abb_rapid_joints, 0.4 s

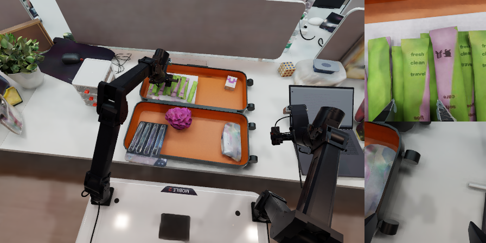R joints -24 59 59 -59 -19 -29, 252 -353 187, 56 10 -83, 17 -99 0, 88. L joints -18 135 120 -44 -6 -8, 563 149 54, 47 -7 -88, -13 -99 0, 34. Camera -139 -3 842, 52 4 -85, 10 -99 2
T_ROB_R: MoveAbsJ [-24.0,58.7,59.1,-59.0,-19.4,-28.6], vmax, fine, tool0;
T_ROB_R: g_MoveTo 87.8;
T_ROB_L: MoveAbsJ [-17.6,135.3,120.1,-43.8,-5.6,-7.6], vmax, fine, tool0;
T_ROB_L: g_MoveTo 34.1;

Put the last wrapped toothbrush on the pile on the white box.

T_ROB_L: MoveAbsJ [-17.9,127.0,115.6,-47.2,-6.1,-7.8], vmax, fine, tool0;
T_ROB_L: g_MoveTo 34.2;
